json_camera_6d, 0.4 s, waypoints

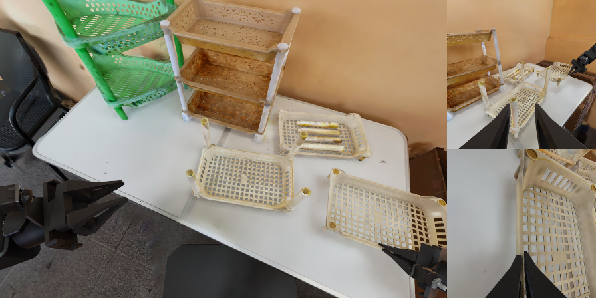R 384 235 471, -49 -13 86, 30 -95 3, 3. L -177 74 334, 90 -36 25, 43 78 -45, 28. Base. Camera 586, 0 -50 -87
{"right": {"position": [0.384, 0.235, 0.471], "rotation": [-0.819, -0.267, -0.508, 0.296, -0.955, 0.025], "gripper": 0.003}, "left": {"position": [-0.177, 0.074, 0.334], "rotation": [0.035, -0.515, -0.857, 0.434, 0.780, -0.451], "gripper": 0.028}, "base": [0.000, 0.000, 0.000]}

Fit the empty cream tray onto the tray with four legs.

{"right": {"position": [0.386, 0.173, 0.416], "rotation": [-0.819, -0.247, -0.517, 0.280, -0.960, 0.016], "gripper": 0.000}, "left": {"position": [-0.177, 0.074, 0.334], "rotation": [0.036, -0.515, -0.857, 0.435, 0.780, -0.450], "gripper": 0.029}, "base": [0.000, 0.000, 0.000]}
